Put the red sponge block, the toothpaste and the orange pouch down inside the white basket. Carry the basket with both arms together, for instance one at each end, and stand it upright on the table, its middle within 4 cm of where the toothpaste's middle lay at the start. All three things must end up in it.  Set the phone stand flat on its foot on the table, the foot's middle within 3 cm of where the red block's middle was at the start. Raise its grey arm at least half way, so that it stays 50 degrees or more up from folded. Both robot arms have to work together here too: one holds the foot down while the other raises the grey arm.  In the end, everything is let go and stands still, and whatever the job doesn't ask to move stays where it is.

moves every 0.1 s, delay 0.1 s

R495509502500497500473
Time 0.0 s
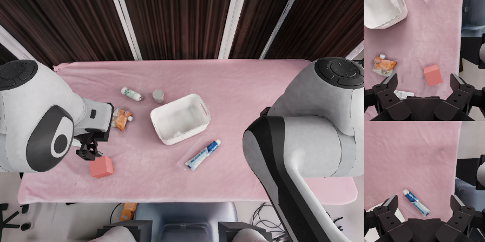C567 R556646287502600499500499400085e556561169 L433646290499600500496500400085e430561172

R490517504500494500473
R482530506500489500474
R476542507499486500490
R474546507498485501500
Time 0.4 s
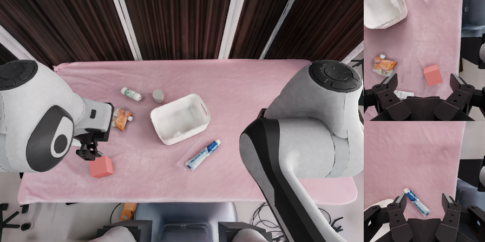C567 R553650288502600501507501400058e557560171 L433646290499600500496500400085e430561172

R473549507498484501500
R473549508498484501500
R473547508498485501500
R472547508498485501500
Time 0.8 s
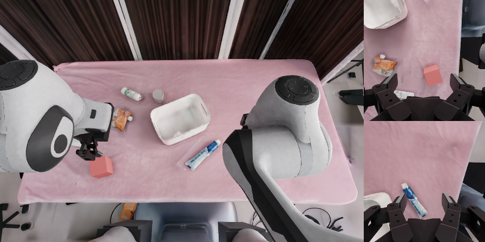C567 R547661290502600501520501402058e558558178 L433646290499600500496500400085e430561172

R471548508498484502500
R472546507498485502500
R472548507498484502500
R471548507498484502500
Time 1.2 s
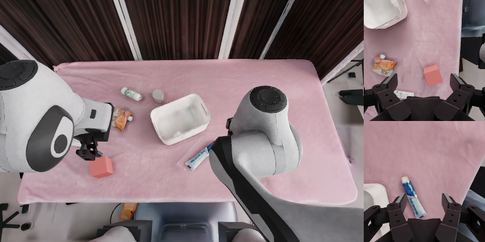C567 R539672293502600502535501406058e558555189 L433646290499600500496500400085e430561172

R472547506498485502500
R471548506497485502500
R472548506497485501500
R473546506498486501500
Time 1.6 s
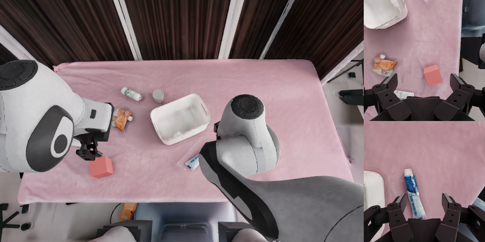C567 R531686295502600502550501414058e555553203 L433646290499600500496500400085e430561172

R479535506498489501500
R481530507498491501500
R484525508498492501500
R485523508499492501500
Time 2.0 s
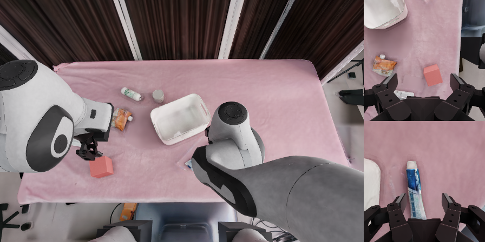C567 R527694296501600501558500418058e552553213 L433646290499600500496500400085e430561172

R486521506499493501500
R487520505499493501500
R488518504499494501500
R489516504499495500500
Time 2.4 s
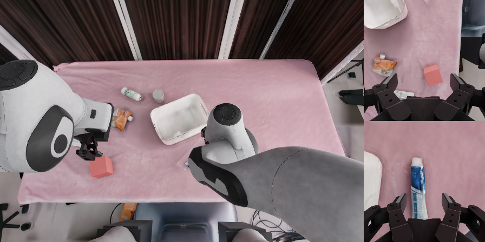C567 R524698297501600501562500422058e551554219 L433646290499600500496500400085e430561172

R490516504499495500500
R490515504499495500500
R491515504499495500500
R493512504499496500500
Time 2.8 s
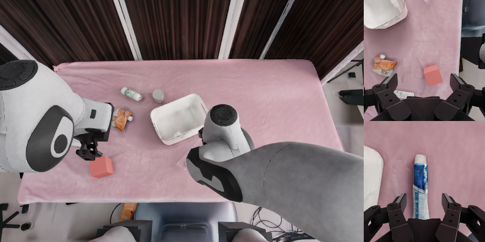C567 R522701297500600501565500424058e549555222 L433646290499600500496500400085e430561172

R495510503499497500500
R496508503
R497507502
R497507502
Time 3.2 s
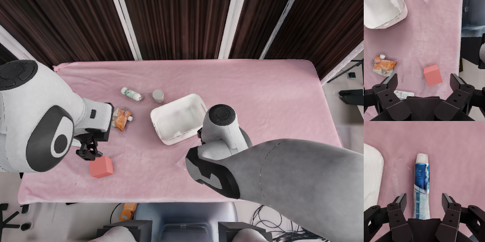C567 R522702298500600500565500424058e549555224 L433646290499600500496500400085e430561172

R497507502
R497507502
R497506501
R498503501
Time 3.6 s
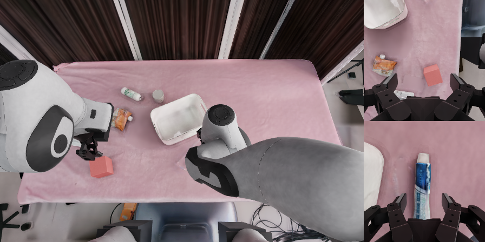C567 R521703298500600500566500425058e549556225 L433646290499600500496500400085e430561172

hold
hold
R501498500
R501498499
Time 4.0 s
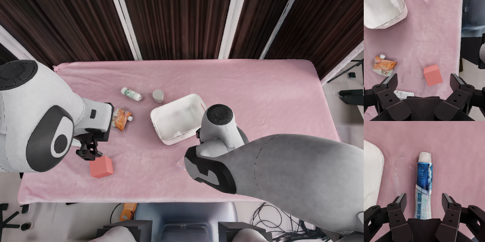C567 R520704299500600500567500426058e548556227 L433646290499600500496500400085e430561172

R501498499
R501498499
R501498499
R501498499
R501498499
R501498499
R500505499500501500500
R499511500500503500500
R499519500
R499525499
R499529498
R500525498
R500522499
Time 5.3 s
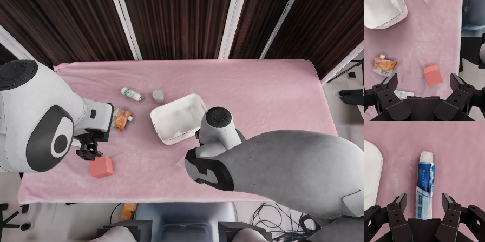C567 R520708299500600500567500426058e547557231 L433646290499600500496500400085e430561172

R500518500
R501516502
R501516502
R501514503
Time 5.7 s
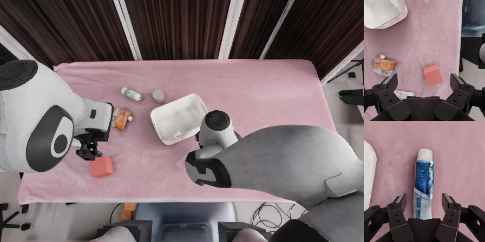C567 R520712298500600500567500426058e546559235 L433646290499600500496500400085e430561172

R500514503
R500514503
R500512503
R500511503
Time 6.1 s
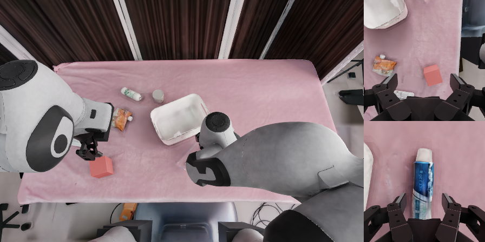C567 R520714298500600500567500426058e546560237 L433646290499600500496500400085e430561172

R499509504
R499508504
R499507504
R499507504
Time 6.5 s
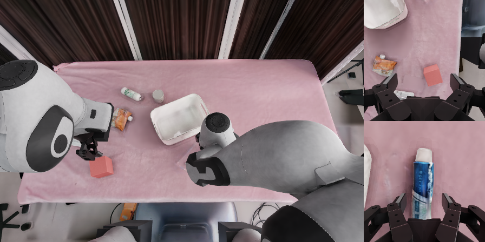C567 R520715298500600500566500425058e545560238 L433646290499600500496500400085e430561172

R499506503
R499505502
R500503501
hold
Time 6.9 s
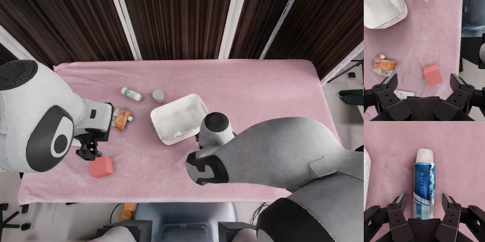C567 R520716298500600500565500424058e545561239 L433646290499600500496500400085e430561172

hold
R500498500
R500498500
R500498499
R500498499
R500498499
R500498499
R500498499
R500498499501500500460
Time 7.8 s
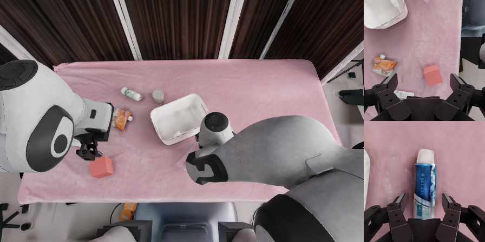C567 R520717299500600500565499424058e544562240 L433646290499600500496500400085e430561172

R500498499501500500460
R501498499500500500460
R502498498500500500460
R502499498500500500467
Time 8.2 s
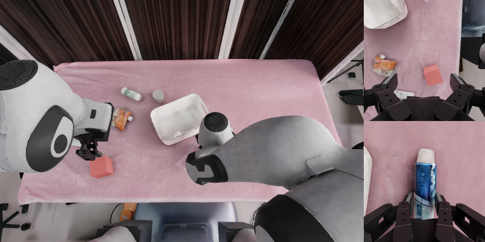C567 R520717299500600500565500424033e544561240 L433646290499600500496500400085e430561172

R502499498500500500467
R502499498500500500467
R501499498
R501499498
R501499498
R501499498
R501486498501500501490 L499508508499502499460
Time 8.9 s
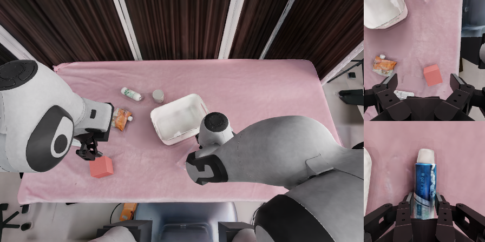C567 R520717299500600500565500424033e545561239 L433646290499600500496500400085e430560172

R501474498502501501490 L498516516499504498460
R501460500504502502490 L497526525498506497460
R500449500505503503490 L496534531497507495472
R500442498505504504490 L497539535496508495487
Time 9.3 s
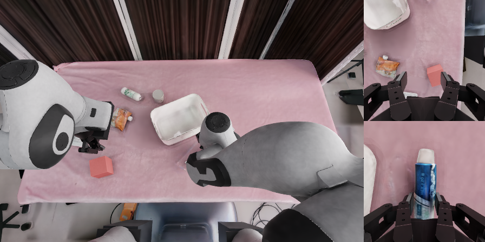C567 R520712299500600503564502423033e546559235 L433648294500600502493502400050e430559175

R500452497503503503490 L499533530495507495500
R500452496503503503490 L501531532495507495500
R500453497503503504490 L503530534496507494500
R499451498504503504490 L504532537497508493500
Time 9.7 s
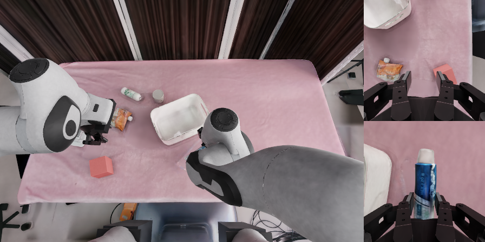C567 R520698299497600508561508421033e550554219 L430658301503600499487499401042e429555189

R499458498503502504490 L504527531497507494500
R491462507504502504490 L503530532497507494500
R484467516505502505490 L503532535497507493500
R478469524505503505490 L502536539497508493500
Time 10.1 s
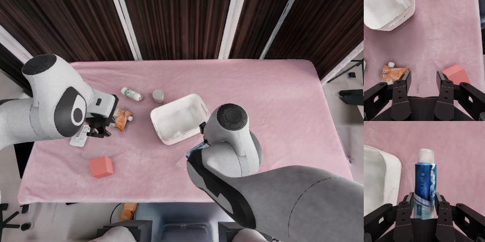C567 R520686301495599513558514420033e553553208 L430665309507600497480498402042e429553203

R471479532505504506490 L501538540497508493500
R466487540504505506490 L500540541497508493500
R462495545504505506490 L500540541497508493500
R466503540502504505490 L501532534498507495500
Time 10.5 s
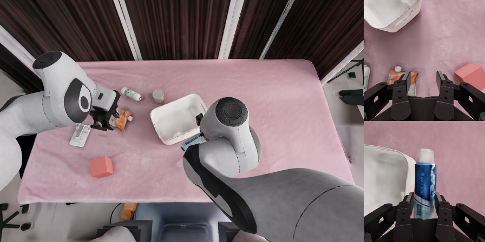C567 R515679307492598520555521419033e553553206 L429674318513599494473498404042e429554218

R464510543502504505490 L500532534498507495500
R463513547502504505490 L501532535499507495500
R462513550502504505490 L500532536499507494500
R467512545501503504490 L500529532499506495500
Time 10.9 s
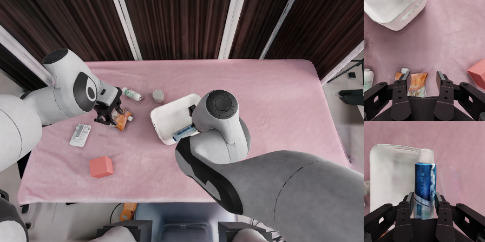C567 R508678316489596525551527418033e551553213 L428683327516598492466498406042e430557232

R469512543501502504490 L499528530499505495500
R473510539502502503490 L499526527499505495500
R475509536502502503490 L498523524499504495500
R476508532502502502490 L498520520499504496500
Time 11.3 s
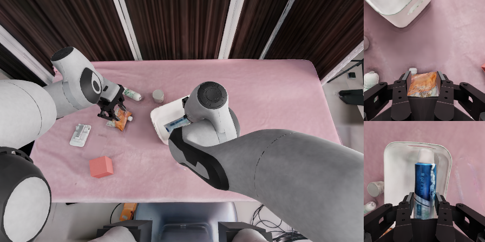C567 R501680326486595527548531418033e548555223 L428690335519598490461498408042e430561243

R478508528 L499517517499503496500
R480507525501501502490 L500514514499502496500
R481507523 L502512512499502496500
R483507522 L502511511499502496500
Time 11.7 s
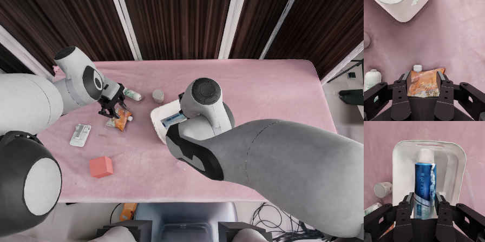C567 R498680330486595529547532418033e546556227 L427694338519598490459499409042e430564248

R483507521501501502490 L503511510499502496500
R483508521 L503511510499502495500
R484508519 L503510508499502495500
R486508517 L503508506499502496500
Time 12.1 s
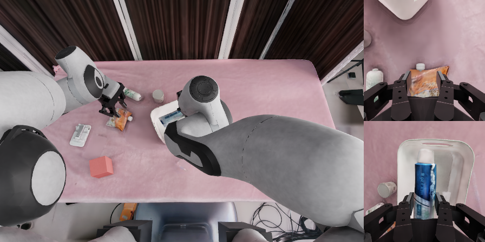C567 R496680332485594530546533418033e546557229 L426695340520597490457499409042e430565250

R488507515 L504507505499501496500
R490506514 L504505504499501496500
R490506514 L505505503499501496500
R491506512 L504505503499501497500
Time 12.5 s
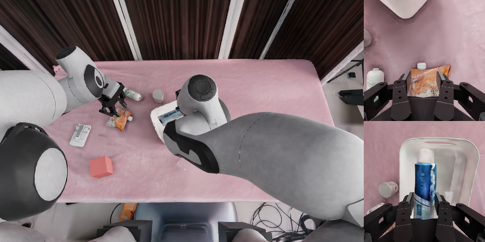C567 R495681334485594530546534418033e545558231 L426696341521597490457500410042e430566252

R493506509 L503505502
R496505505 L502504502
R498502501 L501502501
R500499498
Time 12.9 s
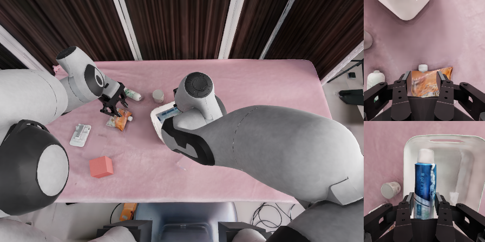C567 R493683336484594530545534418033e544559235 L427697341523597489456500410042e430567253

R501496497
R502496497 L500498499
R502496497 L500498499
R503496497 L500498499
R503496497 L500498499
R503496497 L500498499
R503496497 L500498499
R503497497 L500498499
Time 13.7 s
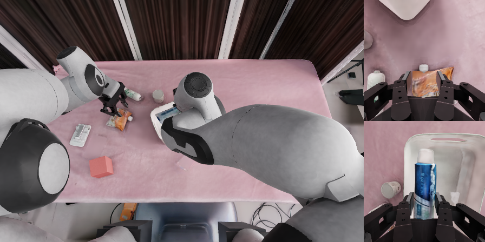C567 R492683337484594530545534418033e544559235 L427697342523597489456500410042e429567253

R503498497 L500498499
R503500496
R503501496
R503501497
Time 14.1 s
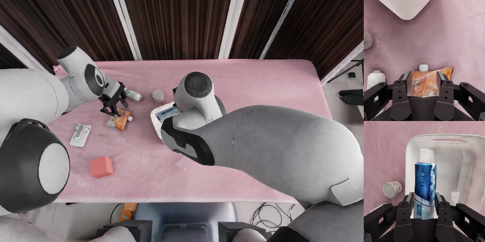C567 R492682336484594530545534418033e544559234 L427697342523597489456500410042e429567253

R502501498
hold
hold
hold
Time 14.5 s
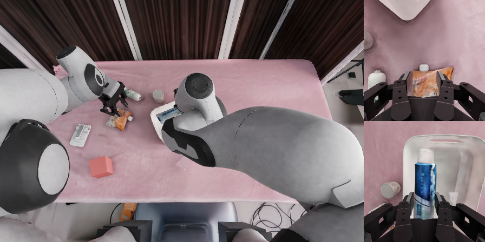C567 R493682336484594530545534418033e544559234 L427697342523597489456500410042e429567253

hold
L500501498
L500501498
R499510502 L501508498
R498521504 L502515498
R497535507 L504524497
R495549510 L506532498
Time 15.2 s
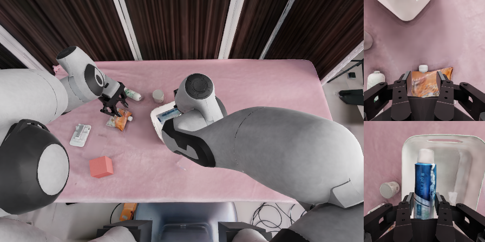C567 R493683335485594530546533417033e544559235 L427697341523597488456499410042e430567253

R494551513 L506534501
R493557516 L507536502
R492558518 L506537503
R490550519 L505532503
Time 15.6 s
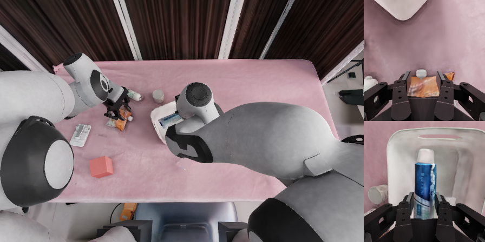C567 R494696335485595529545532417033e541564243 L429705339523596487456499410042e430569256

R489547520502501501490 L505530503
R488546520 L504529502
R489540519 L504525503
R491535518 L503523503
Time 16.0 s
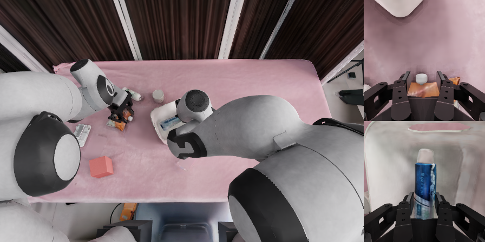C567 R493706336484595529544533417033e538569250 L431711339523596487456498410042e430572259

R492526516 L502518503
R494518515 L501514504
R494513513502500500515 L500511504502501500492
R495511512502499500515 L500510505502501500492
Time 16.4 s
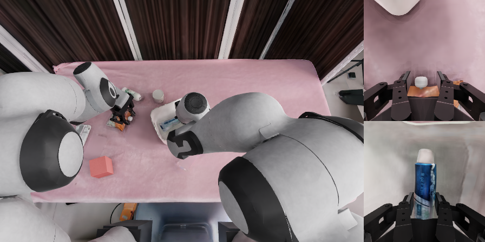C567 R492711338484595529544533416033e536572254 L431713339523596487456498410042e431573261

R495511511502499500515 L500510505502500500486
R495512510502499500509 L500510505502500500494
R497501507 L500509504501500500489
R499489503 L500507502501500500495
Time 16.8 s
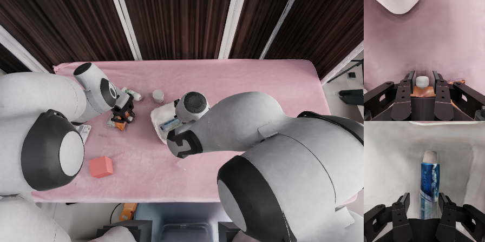C567 R491711339484594530545534417048e536572255 L431714339523597488456499410029e431573261

R500472498 L500504502500500500491
R502458494 L499500502
R505446489 L499498502
R506452486 L500498502
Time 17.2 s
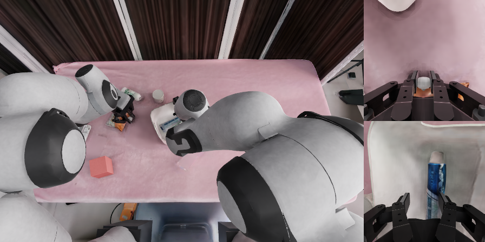C567 R490707342483593532545536418048e537571253 L431716339523597488456500410020e431574262

R511451482 L500498502500500500480
R514451478497501499500 L500498502500500500480
R516450475497501499500 L500498502500500500481
R515459476497501499500 L500498501
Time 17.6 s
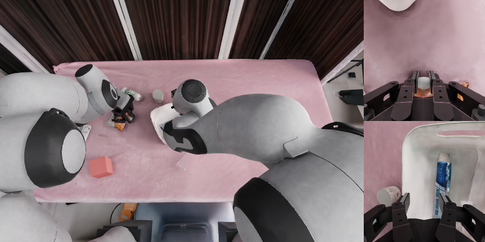C567 R490692342484593532545536418048e541565245 L431716340523597489456500410019e430574262

R522463477497495497492
R529466477497489495492
R538474479496482493493 L498489500
R543479481496478491500 L496479501
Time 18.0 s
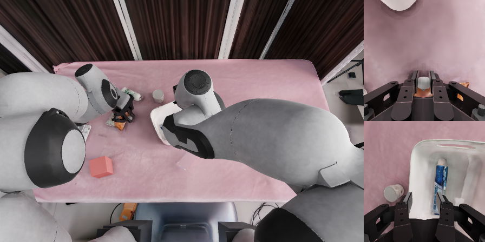C567 R494683341485594531550534421040e544560238 L431716340523597489456500410019e430574262

R544485482496477491500 L493465502
R542489482496477492500 L491453501500499501490
R532492482496481494500 L490453499
R528493482496483495500 L490449495500494504490
